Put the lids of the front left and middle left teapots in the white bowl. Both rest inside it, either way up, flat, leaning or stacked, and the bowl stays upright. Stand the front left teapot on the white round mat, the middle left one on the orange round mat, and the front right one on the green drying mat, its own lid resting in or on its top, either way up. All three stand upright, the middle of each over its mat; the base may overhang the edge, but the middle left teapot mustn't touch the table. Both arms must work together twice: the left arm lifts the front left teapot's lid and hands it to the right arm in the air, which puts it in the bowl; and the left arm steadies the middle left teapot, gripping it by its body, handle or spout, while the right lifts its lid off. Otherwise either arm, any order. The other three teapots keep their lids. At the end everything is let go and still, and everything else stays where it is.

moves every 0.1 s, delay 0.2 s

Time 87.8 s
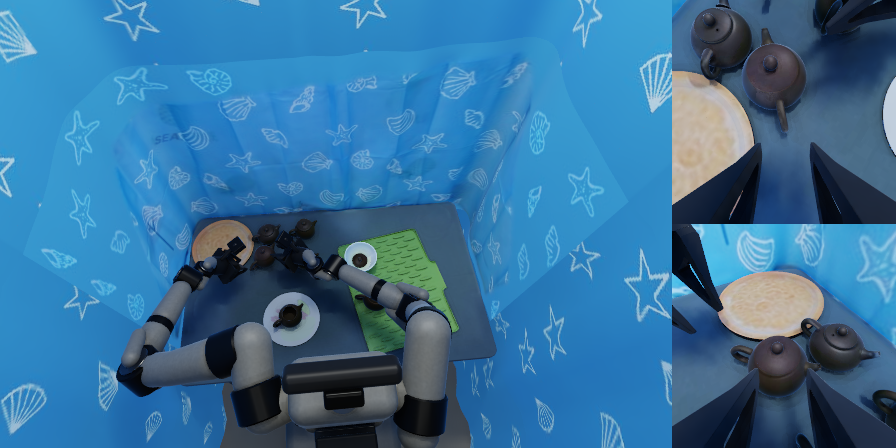C560 R445793393417541538541501591036e549742324 L420796381547580538562500422038e397714283

R498499500 L498501503
L496501503500498498500
R499500500501501500500 L497501503500498498500
hold
hold
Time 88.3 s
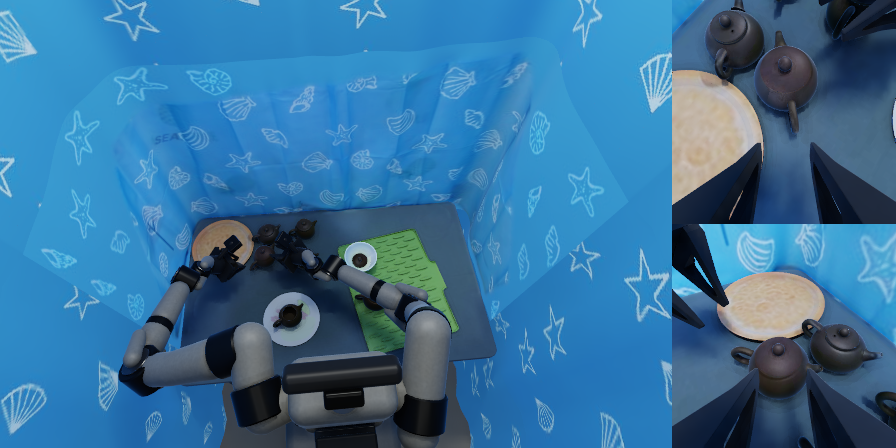C560 R445793393417541538542500591036e549742324 L418796383548578541565500424038e397716284

L502501499
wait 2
R493504502 L503503496500495500500
R487509503 L507505493500490500500
R481512503 L514516495499489500500
R479511502 L512526496498490501500
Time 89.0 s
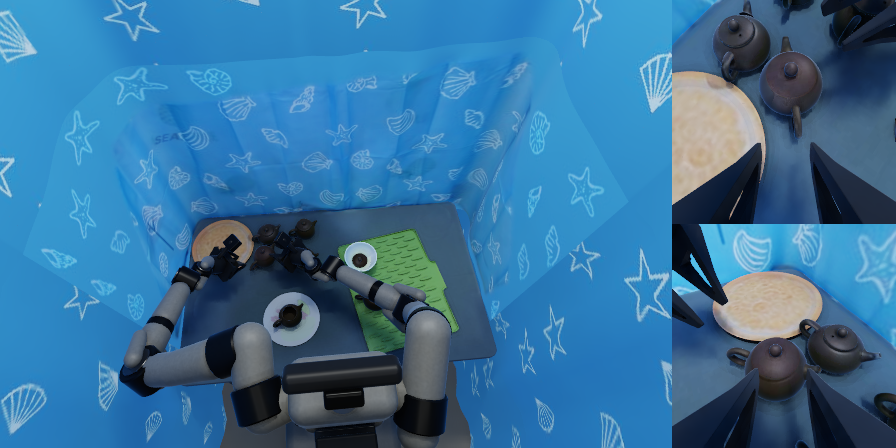C560 R443795394418541540543499590036e546742324 L419796384547576545569500428038e398717284

R483507501 L512524497498493500500
R487504499 L512521499498497499500
R491504500 L505517503
R493505500 L503515504
R493504499 L504512502
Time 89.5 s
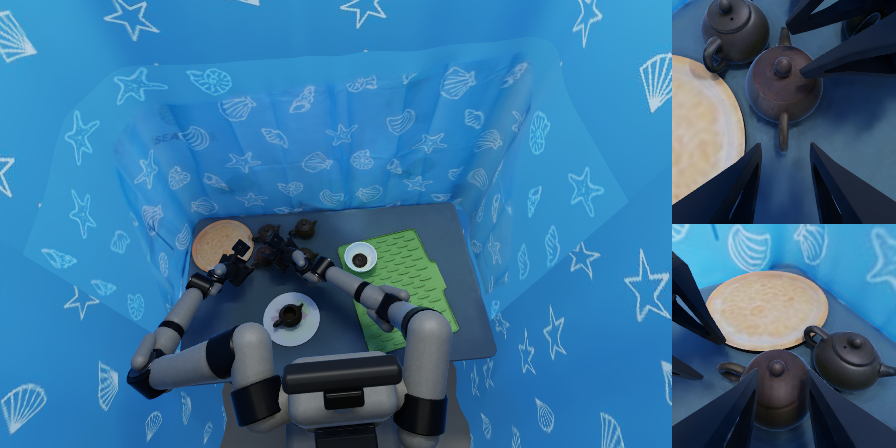C560 R436799397418540540543499590036e536743325 L424804384542576550577499437038e399722283

R493503499 L503510501
R495503499 L502509500
R496503499 L502509499
R497503498 L503507499
R497502498 L503507499
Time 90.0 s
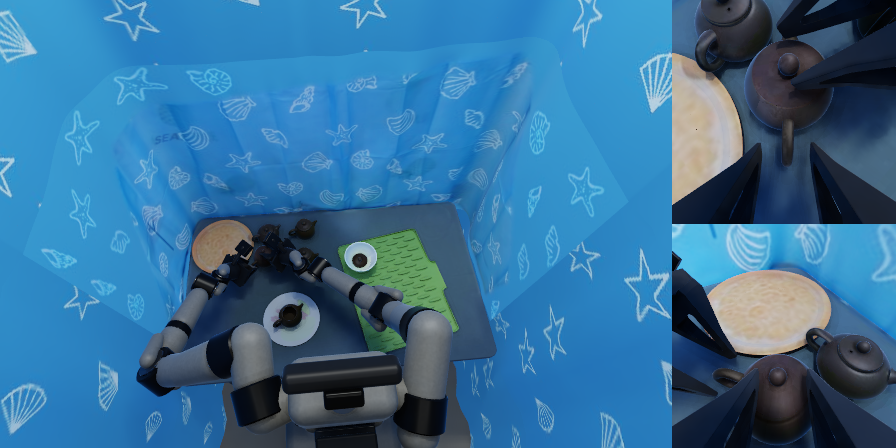C560 R434801397418540540543499590036e532742325 L425808386541576550578499438038e402726285

R496502499 L503507499
R497502499 L503507499
R498502498499499501492 L502505498499500501492
R499502498499499500492 L502504498499500501492
R500502498499499500485 L502503497499501501485
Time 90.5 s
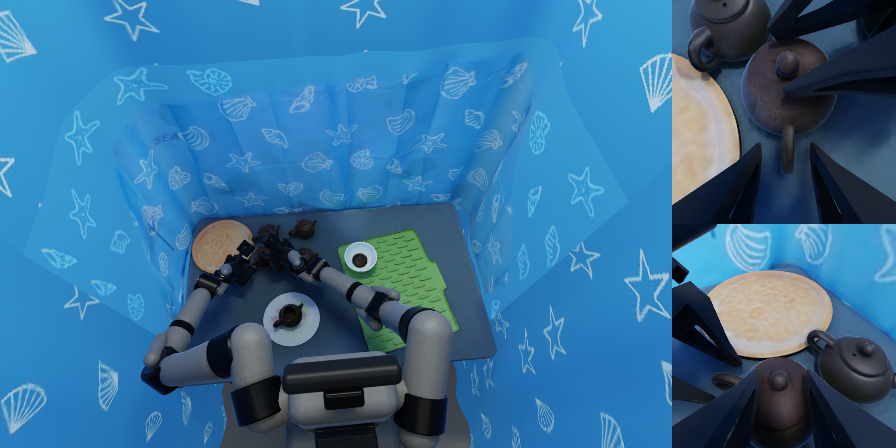C560 R433801398417540540543499590035e530742325 L425810387541576550578499438036e403728286

R500502499499499500485 L501503497499501501485
R500502499499499500486 L501503497499500501486
R501502499500499499490 L501503497499500501490
R501502499500500499491 L500502498499500501492
R501501500500500500491 L500502498499500501493
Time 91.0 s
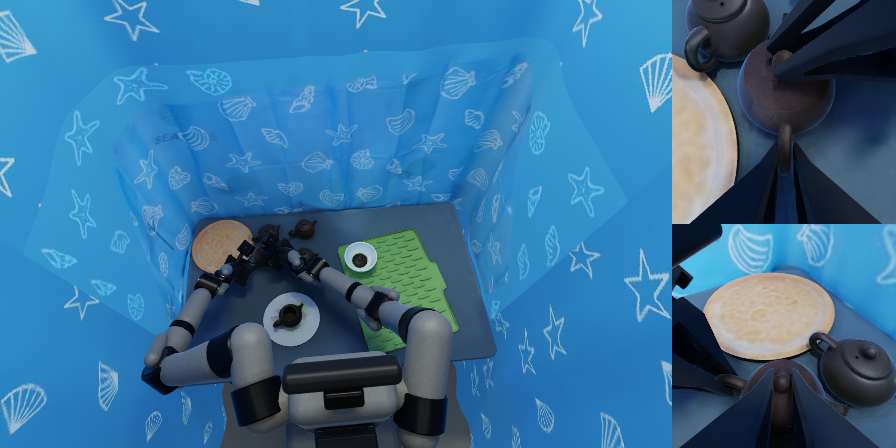C560 R432801398417539539543500590013e530742325 L426811387541576550578499438010e403728286

R501501500500500500495 L500501499499500501495
R500501500500500500495 L500502499499500500495
R500501499500500500495 L500502498
hold
hold
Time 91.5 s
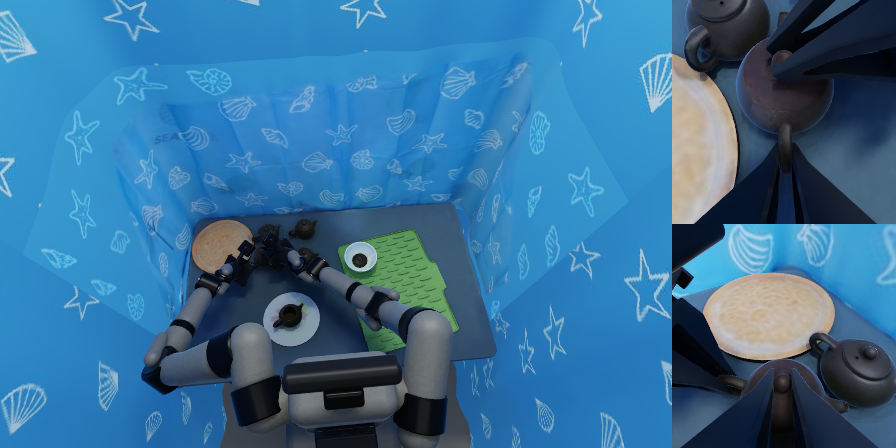C560 R432801398417539539543500590013e530742325 L426811387540577550578500438009e403728286

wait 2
R502493499
R503484499
R514476499500500499490
R521469500 L494500501
R526470500501499500490 L489500503501497502492
R536485503500500497490 L489500502501498502492
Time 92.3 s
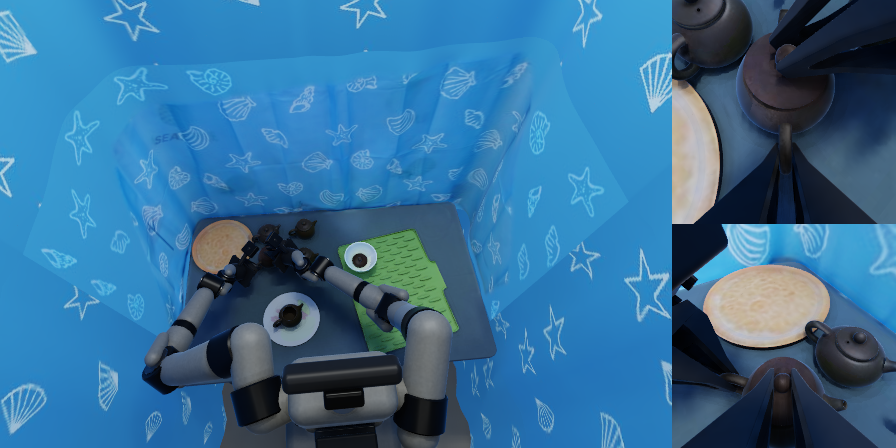C560 R437797396418542539543501590013e538742325 L430811386543576548576497436009e403729286

R540495505499501496490 L489500502
R540497504499501497490 L492500501
R536493502500501498490 L495500501
R534493501500500498490 L497500500
R537496502499501497490 L498500500
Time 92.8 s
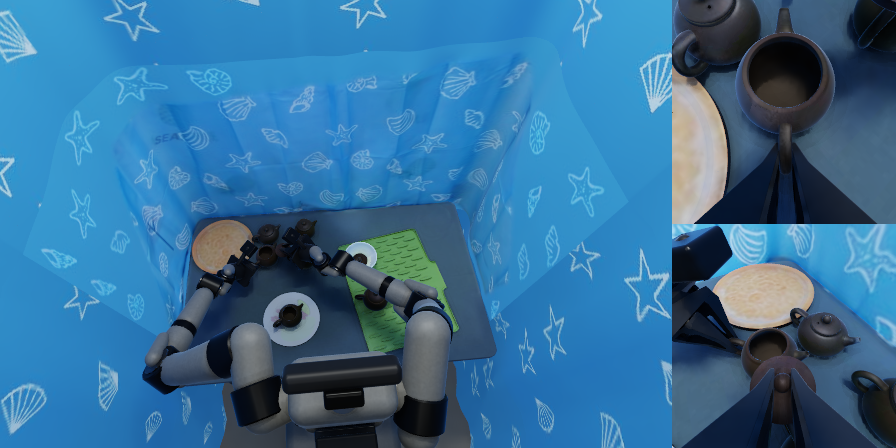C560 R453791395419545537542501591012e556739325 L428811386542576549578498437009e403729286

R538497502499501497490
R535497500500500497490
R535496500499499498490
R535496500499499498490
R535495501e524490492
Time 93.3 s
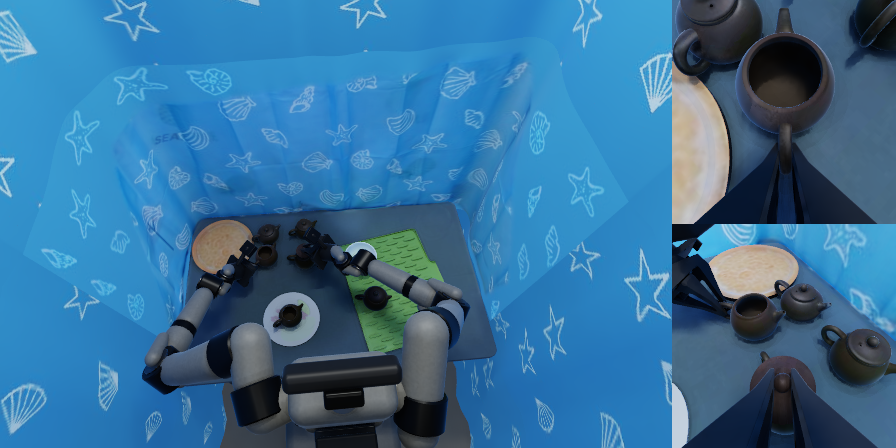C560 R471791394421550537543500590012e570734322 L428811386541576549578499437009e403729286

R534494501500500499490e524490491
R534494501499500498490
R534497500
R534495500499500498490
R535493501
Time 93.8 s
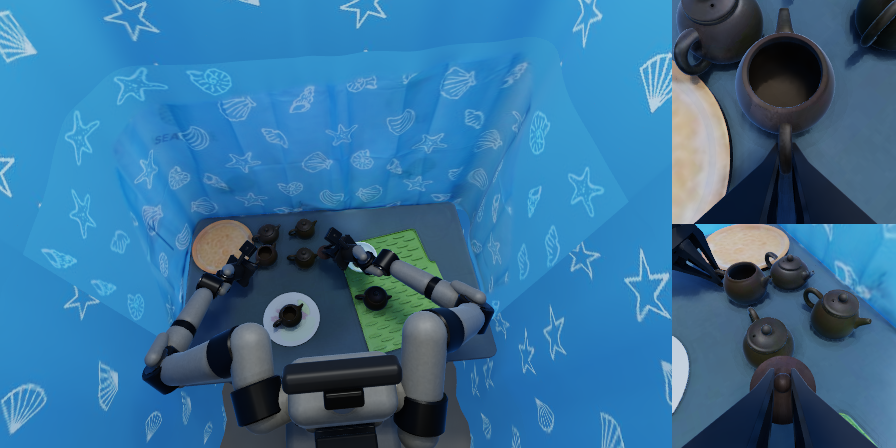C560 R489792392424554535542500591012e581728318 L427811386541576550578499437009e403729286

R534493502500500498490
R535494502
R533493501500500499490
R530493502500500499490
R518494502
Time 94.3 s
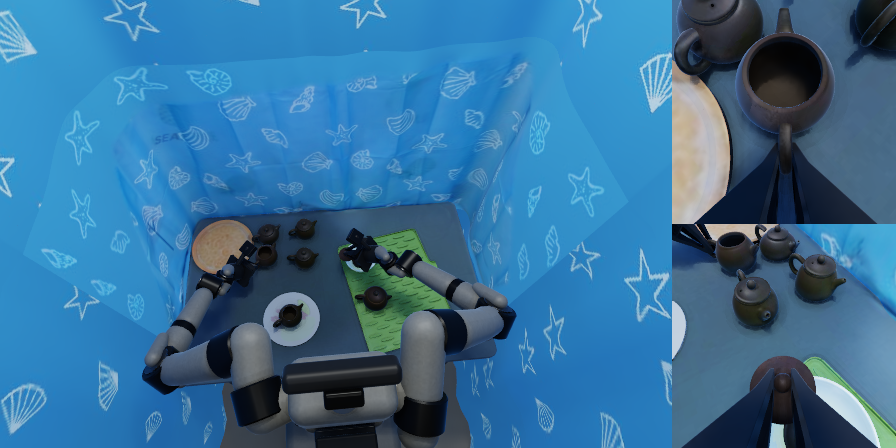C560 R507792391426558534542501591012e590721313 L427811386541576550578499437009e403729286

R513492502501499500490
R512492502500499500490
R514493503
R512493503
R509493502
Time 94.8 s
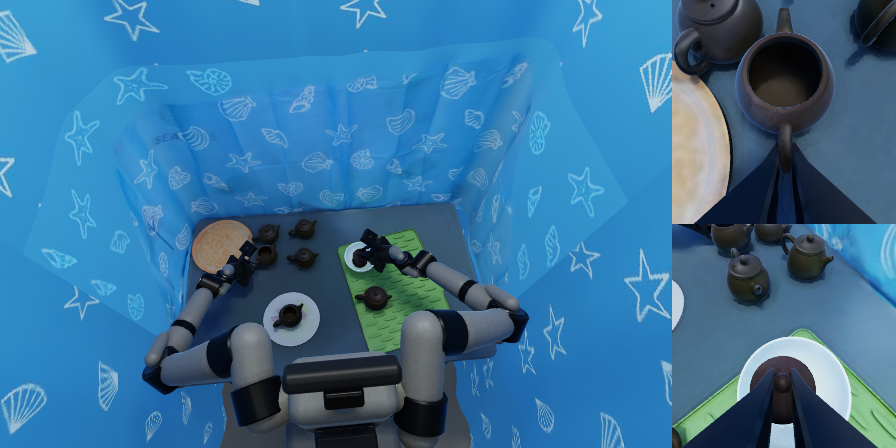C560 R517792390427560533542501591012e594717311 L427811386541576550578499437009e403729286

R507494502500500500490
R504494503
R503495502
R504495502
R505494503
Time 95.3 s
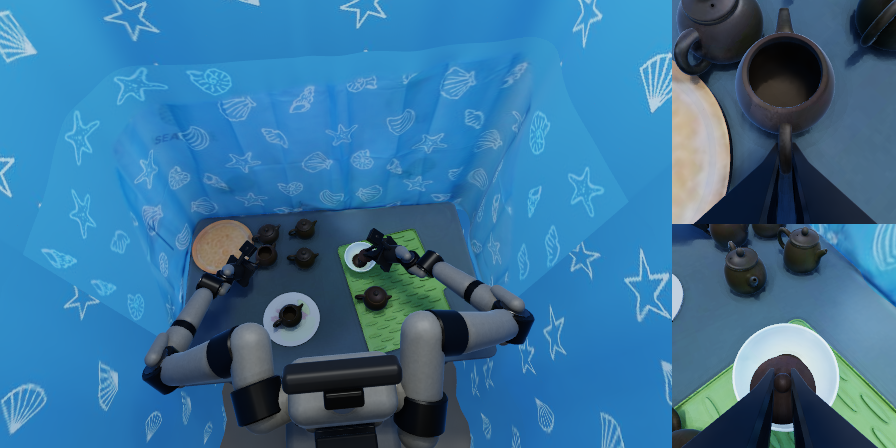C560 R522792390428561533542501591012e596715309 L427811386541576550578499437009e403729286

R504494503
R502495503
R500495502
R499495503
R499495503
